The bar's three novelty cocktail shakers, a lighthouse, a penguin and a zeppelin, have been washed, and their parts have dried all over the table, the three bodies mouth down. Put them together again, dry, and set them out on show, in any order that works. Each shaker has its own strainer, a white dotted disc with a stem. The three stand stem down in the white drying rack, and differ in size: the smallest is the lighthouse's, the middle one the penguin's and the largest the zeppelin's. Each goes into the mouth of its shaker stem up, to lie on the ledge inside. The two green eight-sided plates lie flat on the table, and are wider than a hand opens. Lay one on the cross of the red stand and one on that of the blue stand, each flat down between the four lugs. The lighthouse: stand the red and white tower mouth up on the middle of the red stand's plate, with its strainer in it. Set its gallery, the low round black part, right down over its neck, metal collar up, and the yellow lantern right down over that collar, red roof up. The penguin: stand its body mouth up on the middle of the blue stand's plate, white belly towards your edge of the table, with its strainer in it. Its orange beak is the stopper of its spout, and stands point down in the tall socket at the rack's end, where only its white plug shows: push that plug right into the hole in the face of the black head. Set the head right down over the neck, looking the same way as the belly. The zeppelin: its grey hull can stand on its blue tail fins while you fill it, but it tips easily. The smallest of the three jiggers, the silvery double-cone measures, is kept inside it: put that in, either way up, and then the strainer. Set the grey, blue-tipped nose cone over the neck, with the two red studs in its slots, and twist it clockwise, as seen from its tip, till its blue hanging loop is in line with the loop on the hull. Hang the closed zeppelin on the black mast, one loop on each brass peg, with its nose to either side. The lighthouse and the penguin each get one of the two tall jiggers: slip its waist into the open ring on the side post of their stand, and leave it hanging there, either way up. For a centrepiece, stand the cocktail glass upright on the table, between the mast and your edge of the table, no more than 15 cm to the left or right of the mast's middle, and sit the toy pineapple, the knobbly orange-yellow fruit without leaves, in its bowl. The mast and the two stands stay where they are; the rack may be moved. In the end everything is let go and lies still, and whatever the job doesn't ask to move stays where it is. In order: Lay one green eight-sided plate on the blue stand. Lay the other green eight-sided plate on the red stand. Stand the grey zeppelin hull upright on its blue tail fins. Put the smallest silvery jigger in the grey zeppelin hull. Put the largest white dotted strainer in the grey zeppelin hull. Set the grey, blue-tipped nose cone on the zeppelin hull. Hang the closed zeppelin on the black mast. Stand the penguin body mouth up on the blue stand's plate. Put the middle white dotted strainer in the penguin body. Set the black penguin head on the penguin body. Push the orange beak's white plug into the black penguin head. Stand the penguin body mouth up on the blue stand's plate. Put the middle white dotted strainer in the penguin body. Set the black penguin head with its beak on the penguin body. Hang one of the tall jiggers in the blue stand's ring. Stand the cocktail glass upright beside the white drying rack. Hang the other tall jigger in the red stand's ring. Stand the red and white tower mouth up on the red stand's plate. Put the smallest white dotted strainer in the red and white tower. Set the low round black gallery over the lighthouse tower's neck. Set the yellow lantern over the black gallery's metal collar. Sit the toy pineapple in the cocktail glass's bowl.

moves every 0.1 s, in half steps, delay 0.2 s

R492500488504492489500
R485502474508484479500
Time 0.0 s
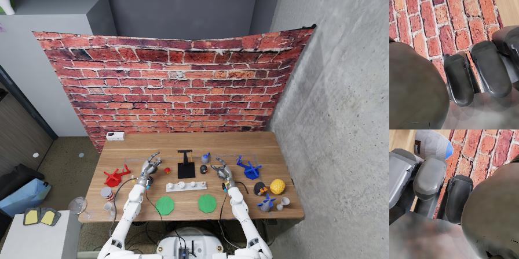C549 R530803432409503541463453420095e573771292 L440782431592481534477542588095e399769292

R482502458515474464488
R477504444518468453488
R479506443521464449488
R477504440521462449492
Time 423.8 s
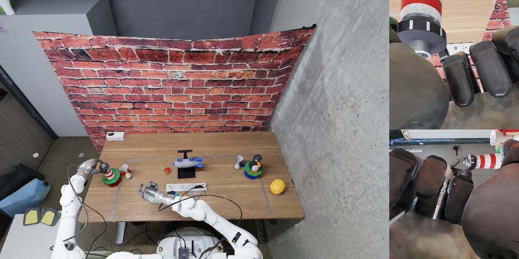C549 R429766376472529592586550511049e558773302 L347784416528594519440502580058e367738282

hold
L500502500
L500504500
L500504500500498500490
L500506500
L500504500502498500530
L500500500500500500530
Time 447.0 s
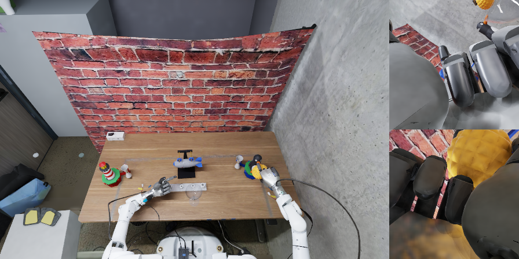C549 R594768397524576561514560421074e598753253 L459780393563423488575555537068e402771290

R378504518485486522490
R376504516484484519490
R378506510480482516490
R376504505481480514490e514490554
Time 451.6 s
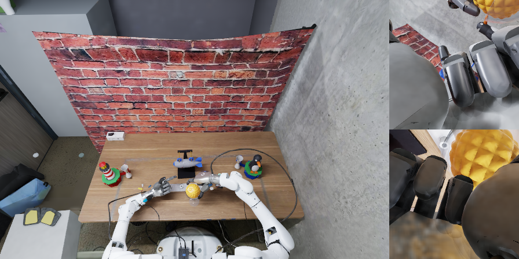C549 R498786378484598487562500421092e593753300 L459780393563423488575555537068e401771290

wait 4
R502490500 L476474499500500500519
R504478501 L454448497500500500519
R503458505 L439434498502500500516
R504446509 L440436496502500500509
R508440510 L464464497
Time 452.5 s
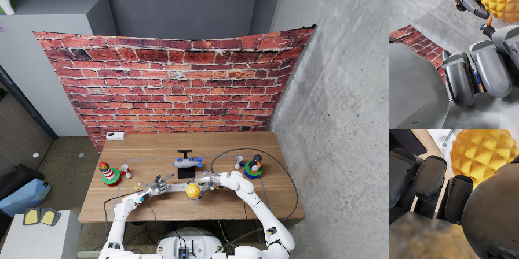C549 R499783378484598486562499421092e594752301 L452772393562423488575555536089e398770289

R513440509 L488488498
R535432509504500503500
R557424512505500505500
R562438508502500500500
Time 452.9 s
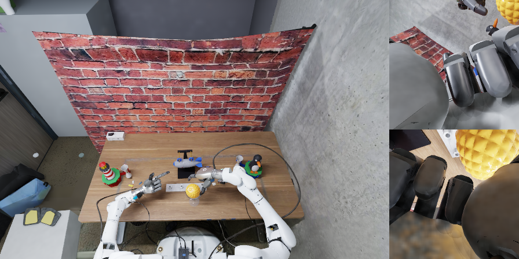C549 R502771379483598486562500422092e596748303 L447768393563423487575555537093e394768288

R555458503499500496500e531452498
R528478502e520466500
R512492502
hold
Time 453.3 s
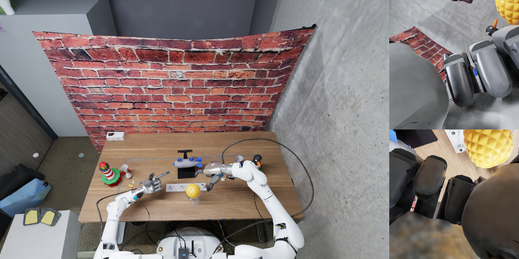C549 R513762380483598487562500421092e601742302 L447768392563423487575555537093e394768288

R496500497
R496500497
R496500497
hold
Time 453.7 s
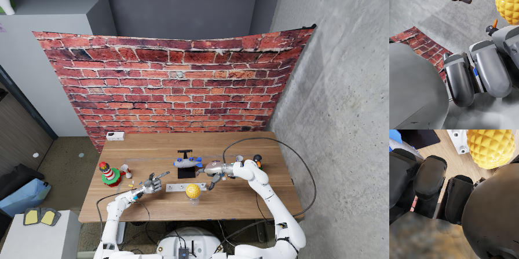C549 R513762380483598487562500421092e601740302 L447768392563423487575555537093e394768288

hold
hold
hold
hold
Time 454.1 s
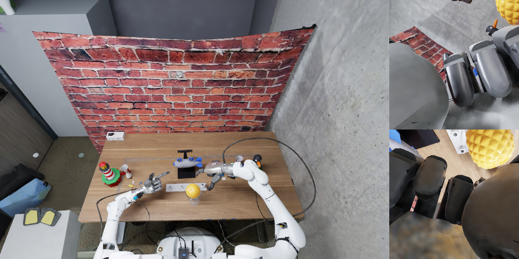C549 R513762380483598487562500422092e601740302 L447767392563423487575555537093e394768288

hold
hold
hold
hold
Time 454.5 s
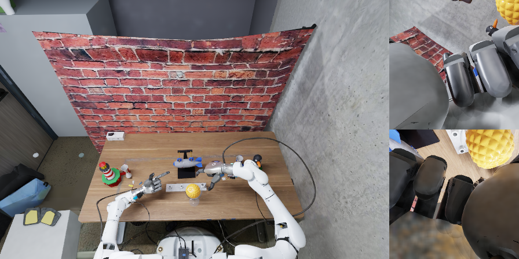C549 R512762380483598487562500422092e601740302 L447767392563423487575555537093e394768288

done
